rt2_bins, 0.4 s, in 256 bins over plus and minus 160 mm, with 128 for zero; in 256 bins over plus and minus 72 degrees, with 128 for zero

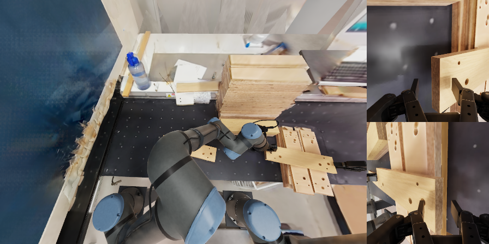R 233 -855 74, 14 75 -64, -12 -63 -77, 43. L 301 -480 69, -11 -63 -77, -13 -76 64, 53. Camera 116 -3 811, 44 3 -90, 4 -100 -1

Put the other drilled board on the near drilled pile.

0 127 126 132 128 128 128 129 128 131 133 128 128 128 103
